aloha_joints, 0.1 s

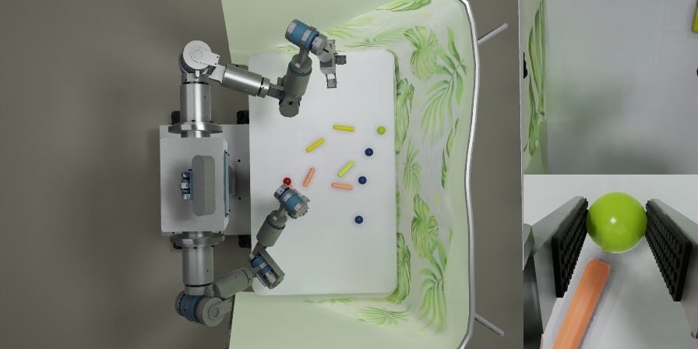R joints 139 -101 -136 -88 7 129 88, 370 -120 60, 29 -25 -93, -68 -73 -2, 33. L joints 13 106 61 102 61 -141 -124, 458 385 333, 28 2 -96, 2 -100 -2, 92. Camera 163 26 1991, 2 0 -100, 100 -2 2
[0.222, 1.842, 1.058, 1.787, 1.071, -2.453, -2.161, 0.99, 2.430, -1.760, -2.373, -1.542, 0.118, 2.243, 1.542, 0.36]

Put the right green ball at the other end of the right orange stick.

[0.222, 1.842, 1.058, 1.787, 1.071, -2.453, -2.161, 0.99, 2.417, -1.756, -2.384, -1.524, 0.112, 2.219, 1.550, 0.24]
